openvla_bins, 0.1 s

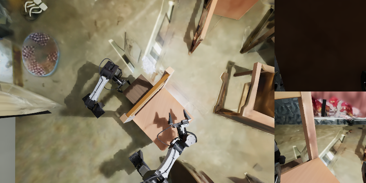R 266 144 1056, -22 -96 18, 98 -22 3, 98. L -94 -20 1533, 71 66 23, 69 -71 -11, 98. Camera 1667, 0 -8 -100

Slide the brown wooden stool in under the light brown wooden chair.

128 128 128 128 128 128 254 128 128 128 128 128 128 255
